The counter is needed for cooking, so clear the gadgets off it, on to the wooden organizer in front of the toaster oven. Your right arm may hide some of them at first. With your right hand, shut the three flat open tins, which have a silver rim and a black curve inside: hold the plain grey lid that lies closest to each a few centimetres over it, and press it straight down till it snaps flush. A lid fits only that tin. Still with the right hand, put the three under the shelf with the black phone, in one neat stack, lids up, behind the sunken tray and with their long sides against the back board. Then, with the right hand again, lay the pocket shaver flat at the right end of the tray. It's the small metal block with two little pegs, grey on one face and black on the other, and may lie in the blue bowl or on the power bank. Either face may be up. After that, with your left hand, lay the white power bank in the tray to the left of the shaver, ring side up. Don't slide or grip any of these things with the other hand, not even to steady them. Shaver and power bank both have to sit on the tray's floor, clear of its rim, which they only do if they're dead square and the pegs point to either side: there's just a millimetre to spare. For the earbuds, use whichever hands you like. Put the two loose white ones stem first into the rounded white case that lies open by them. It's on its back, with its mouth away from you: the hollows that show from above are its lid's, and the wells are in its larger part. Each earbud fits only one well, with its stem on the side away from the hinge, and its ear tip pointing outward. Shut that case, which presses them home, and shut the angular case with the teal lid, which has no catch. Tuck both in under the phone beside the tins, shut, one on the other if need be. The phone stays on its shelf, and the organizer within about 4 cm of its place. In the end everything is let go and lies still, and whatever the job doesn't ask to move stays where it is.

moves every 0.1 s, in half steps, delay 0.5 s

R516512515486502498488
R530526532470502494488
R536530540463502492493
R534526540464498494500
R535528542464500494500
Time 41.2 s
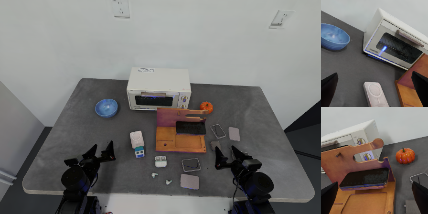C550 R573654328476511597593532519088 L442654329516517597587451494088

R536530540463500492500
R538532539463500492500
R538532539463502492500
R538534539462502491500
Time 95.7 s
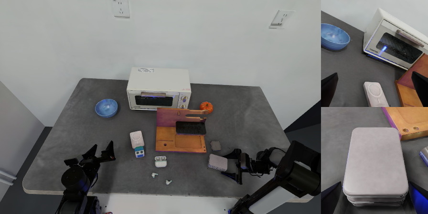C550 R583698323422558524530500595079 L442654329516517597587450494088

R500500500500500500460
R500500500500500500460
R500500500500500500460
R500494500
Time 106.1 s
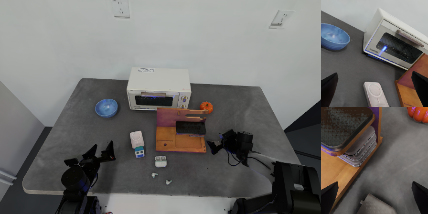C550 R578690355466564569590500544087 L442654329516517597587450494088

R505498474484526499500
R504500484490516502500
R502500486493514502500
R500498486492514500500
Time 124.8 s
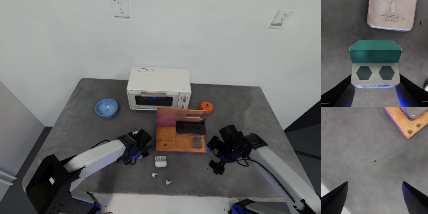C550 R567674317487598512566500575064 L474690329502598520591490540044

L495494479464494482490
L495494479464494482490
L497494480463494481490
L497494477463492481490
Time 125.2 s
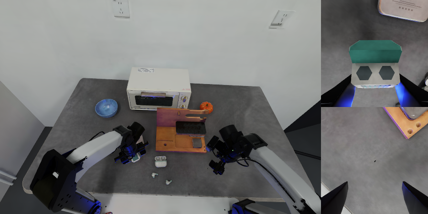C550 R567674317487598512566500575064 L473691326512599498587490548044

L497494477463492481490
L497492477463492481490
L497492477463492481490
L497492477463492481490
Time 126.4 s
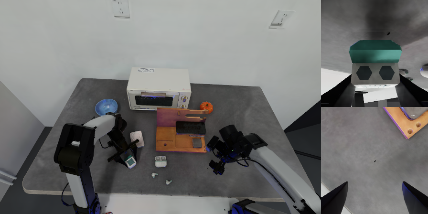C550 R567674317487598512566500575064 L470692319543574448577499564044

L503492494
L503492494
L501496496
hold
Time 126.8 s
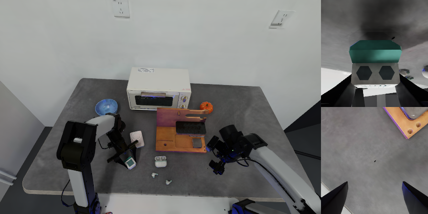C550 R567674317487598512566500575064 L469693318545571446577499564044

hold
hold
hold
L504512496497500500490
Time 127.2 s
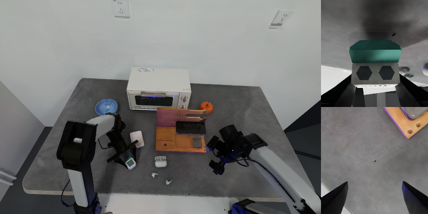C550 R567674317487598512566500575064 L470692318546570445577500564044

L508524491494498497490
L511524488
L512518487
L514514488499500499490
L514510488
L508508491
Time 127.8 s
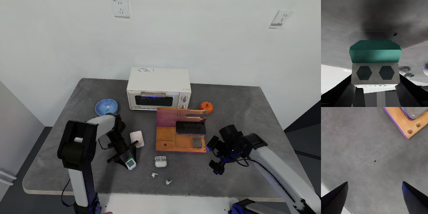C550 R567674317487598512566500575064 L470693317546568444577501564044

L507508493499498499490
L507508493
L508508491497500497490
L508510491493500496490
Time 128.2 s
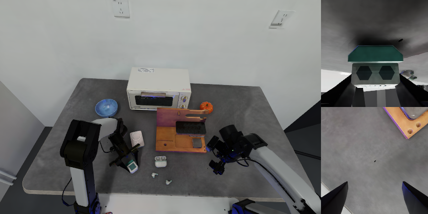C550 R567674317487598512566500575064 L473696314548566442577500564044

L510512490491500495490
L507508493494500494490
L504504496
L500506497
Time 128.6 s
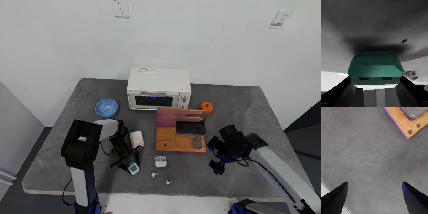C550 R567674317487598512566500575064 L474697313549565442577500564044

L497506497
L497506497
L497506497
L496506499
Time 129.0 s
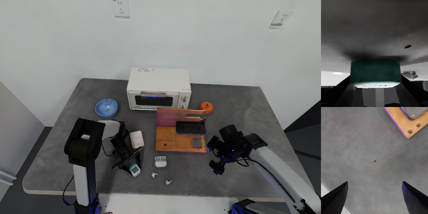C550 R567674317487598512566500575064 L475698312551561440576500565044

L497506500
L497504500
L497504500
L497504500
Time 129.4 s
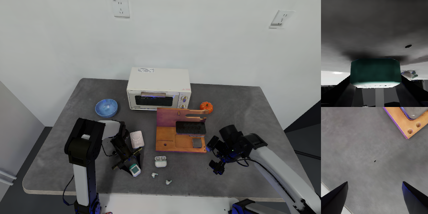C550 R567674317487598512566500575064 L476698311552560439576500565044

L497504500
L497504500
L497504500
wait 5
L497502500500500503540
L497502500500500503540
L500498500499500501536
L506494503499498499516
L507494504
L506494503
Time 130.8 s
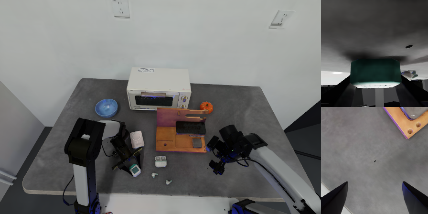C550 R567674317487598512566500575064 L475699311551561440576500565049

L506494503
L504494501
L503466506506498500500
L502438507513500504500
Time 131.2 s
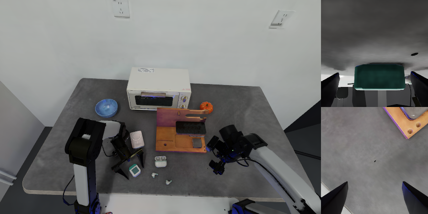C550 R567674317487598512566500575064 L475699311549562439577501563084

L502446513522504512500
L500472514527506518500
L498492520532504519500
L496498524536504520500
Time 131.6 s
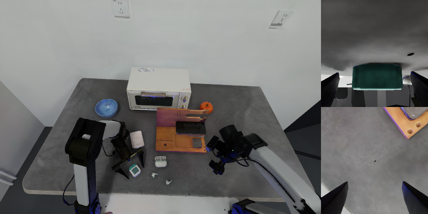C550 R567674317487598512566500575064 L475698312550563440577500564084

L496500524534504522500
L498500526536504520500
L498500528536504520500
L498500528536504520500
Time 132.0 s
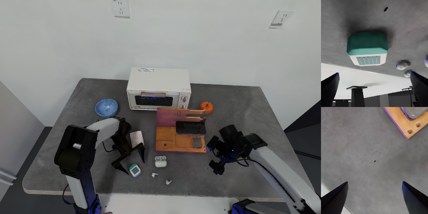C550 R567674317487598512566500575064 L475690315542577452579496561084

L498500528537506519500
L498500528537506519500
L496500530539504520500
L497498533539504520500
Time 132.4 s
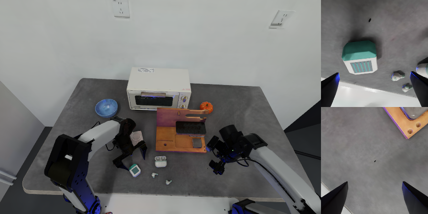C550 R567674317487598512566500575064 L475690320530590469582492557084

L497496533539504520500
L498496534540504519500
L498496534540504519500
L498496534540504519500
